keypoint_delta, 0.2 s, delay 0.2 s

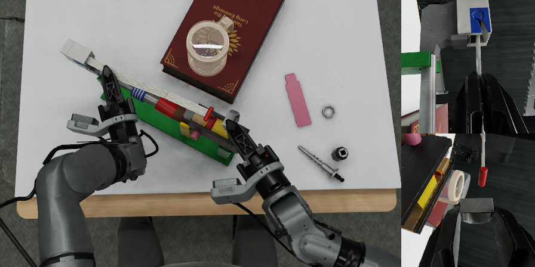R 53 733 144, -50 26 82, -25 -96 15, 28. L -171 797 263, -28 -2 96, 4 -100 -1, 2. Camera 952, 0 98 18, 100 0 0

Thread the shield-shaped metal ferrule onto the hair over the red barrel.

R484507499488458508505511498 L500500500500504500500495500
